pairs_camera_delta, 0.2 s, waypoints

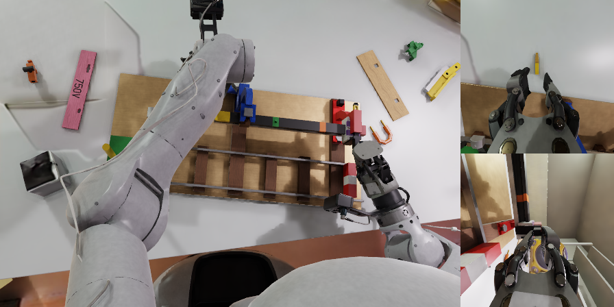R 281 -16 821, -41 -90 17, 16 -25 -95, 14. L -48 -232 896, -16 -29 95, 99 -5 15, 26. Camera 868, 14 -23 -96

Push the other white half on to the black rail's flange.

R: position x=+0 y=-1 z=+0 rotation rx=-0.5 ry=+0.1 rz=+0.3 grip=+15 | L: position x=+0 y=+0 z=+0 grip=-1
